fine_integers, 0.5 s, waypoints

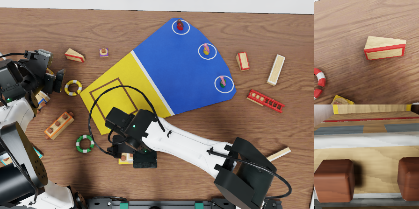R 175 51 67, -2 -2 -100, 100 2 -2, 79. L 437 367 114, 82 -16 -54, -29 -94 -16, 90. Camera 15 40 893, 36 -3 -93, 0 -100 3
17542,5077,6719,-21956,-22435,507,7929,43706,36738,11405,27093,-5222,15006,8996

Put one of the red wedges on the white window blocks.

17808,5177,10956,-22007,-22476,325,8027,48873,35024,6500,24178,-6607,14054,9134
